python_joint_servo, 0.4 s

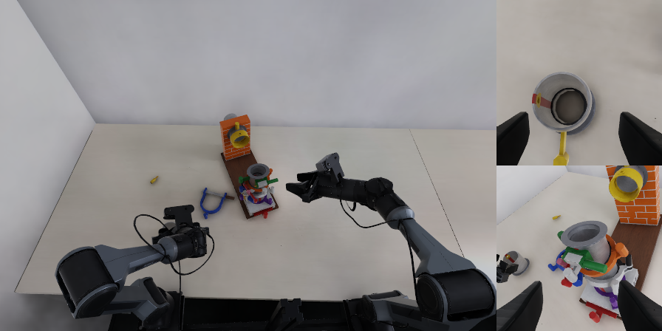R joints 2 78 -47 77 49 -77, 302 -83 244, 40 80 -44, 72 -57 -39, 60. L joints -51 78 -25 47 56 -94, 203 276 89, 41 45 -79, 34 -88 -32, 69. Camera -117 41 929, 57 2 -82, 3 -100 0
right.servo_j([0.034, 1.363, -0.829, 1.349, 0.859, -1.340])
right.gripper.move(0.060)
left.servo_j([-0.882, 1.357, -0.430, 0.823, 0.978, -1.644])
left.gripper.move(0.069)

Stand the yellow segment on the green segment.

left.servo_j([-0.866, 1.352, -0.391, 0.843, 0.963, -1.797])
left.gripper.move(0.076)
